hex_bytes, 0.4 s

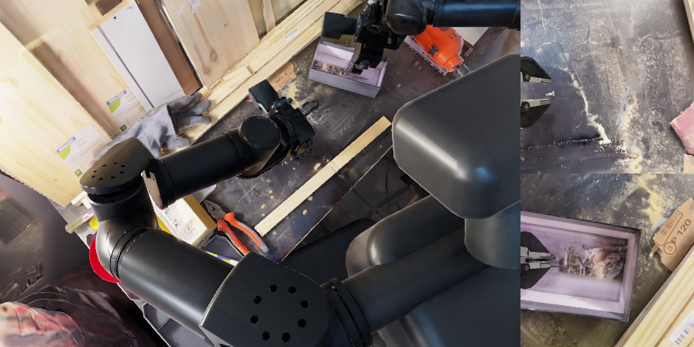R 240 921 537, -13 99 2, 17 0 99, 5. L 58 910 298, -1 100 1, 85 0 53, 17. Camera 956, 0 96 27, 100 0 0

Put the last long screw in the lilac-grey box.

8027FC802800800800FFF7FE809810800800800D7E
